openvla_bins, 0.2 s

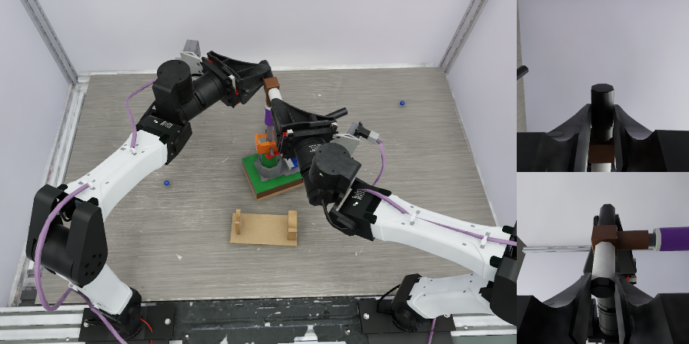R 39 -119 773, -20 -87 46, -10 48 87, 21. L 7 -200 820, 74 -59 33, -1 -50 -86, 20. Camera 959, -1 -51 -86

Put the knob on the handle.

129 128 129 124 114 136 24 128 128 128 127 128 127 19
